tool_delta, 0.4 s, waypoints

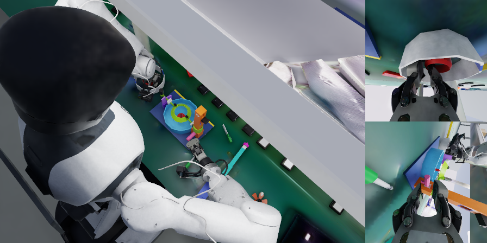R 43 1067 291, -43 40 81, -30 -91 29, 29. L -148 1107 633, 9 97 24, -95 0 31, 7. Camera 1131, 0 94 35, 100 0 0

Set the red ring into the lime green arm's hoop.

R500500500500500500501 L484499443500500500493
